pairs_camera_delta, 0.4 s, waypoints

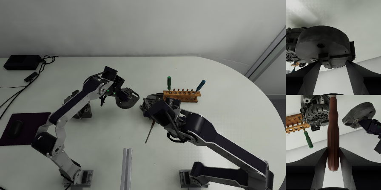R 67 60 624, -19 -21 96, -96 -18 -23, 18. L -106 -10 821, 36 10 93, -77 -52 36, 54. Camera 888, 0 -57 -82

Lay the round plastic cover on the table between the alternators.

R: position x=-28 y=+16 z=+23 rotation rx=-13.8 ry=+1.6 rz=+10.6 grip=-18 | L: position x=-72 y=+29 z=+42 rotation rx=+0.1 ry=-6.3 rz=-9.4 grip=-41
